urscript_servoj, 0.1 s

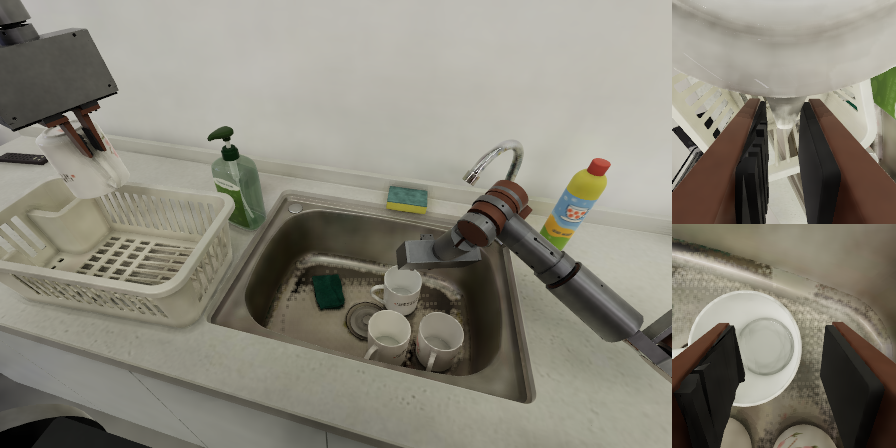R joints -35 84 43 -80 25 90 41, 672 -50 -40, 48 16 -86, 30 -95 -1, 35. L joints -67 21 38 -95 61 -109 72, 487 505 290, 1 -9 -100, 94 -33 4, 12. Torso joints 436. Base. Head 15 42. Camera 148 22 536, 71 18 -68, 25 -97 0
servoj([-0.6051, 1.4706, 0.7465, -1.3877, 0.4364, 1.5657, 0.7121]) # right
rq_move(131) # right
servoj([-1.1663, 0.3701, 0.6719, -1.6517, 1.0658, -1.9004, 1.2568]) # left
rq_move(213) # left
set_torso([0.436])
set_base([0.000, 0.000, 0.0000])
set_head([0.2606, 0.7338])

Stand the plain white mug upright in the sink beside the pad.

rq_move(130) # right
servoj([-1.0412, 0.3969, 0.5764, -1.6441, 0.9394, -1.7690, 1.2996]) # left
rq_move(255) # left
set_base([0.000, 0.000, 0.0004])
set_head([0.2605, 0.7320])
